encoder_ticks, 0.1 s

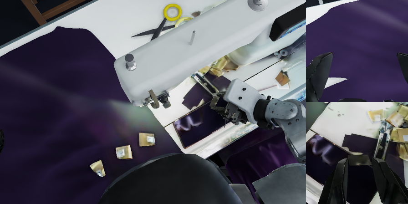R joints 21 -31 -17 -31 9 29 48, 182 -210 59, 60 42 -68, 57 -82 0, 29. L joints -29 46 20 7 -10 51 -49, 347 294 107, 74 -28 -61, -33 -94 4, 82. Camera 108 4 723, 21 -11 -97, -47 -88 0
2288,1697,1856,1691,2154,2383,2597,29,1717,2576,2274,2130,1937,2628,1486,82

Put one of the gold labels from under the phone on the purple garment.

2294,1712,1934,1635,2125,2389,2562,0,1717,2576,2274,2130,1937,2628,1486,82
